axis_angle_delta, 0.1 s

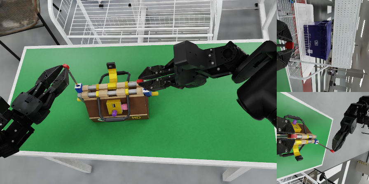R 462 -79 299, 2 88 -48, 97 11 23, 8. L 496 162 297, 91 -40 -13, -39 -92 8, 18. Camera 157 -198 915, 40 19 -90, 10 -98 -16

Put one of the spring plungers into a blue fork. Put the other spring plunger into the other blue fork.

right position: 0.0 -0.1 -0.3; rotation: -0.81 0.47 -0.35 0.3; gripper: 0.0
left position: 0.0 0.0 0.0; rotation: -0.43 -0.10 -0.90 0.1; gripper: 0.0
